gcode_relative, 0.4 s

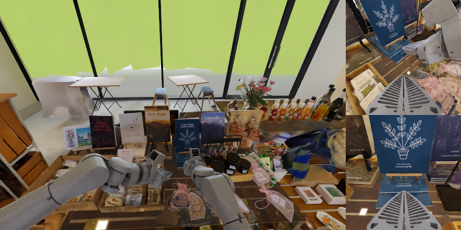R 620 -74 29, 79 4 -62, 5 -100 0, 0. L 503 40 74, 53 -47 -71, -67 -75 0, 0. Base. Camera 48 24 674, 87 0 -50, 0 -100 0

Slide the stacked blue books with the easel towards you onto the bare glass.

T1 G91 G1 X10.6 Y-2.2 Z-5.2 A-0.1 B-0.1 C-0.2 S0.0
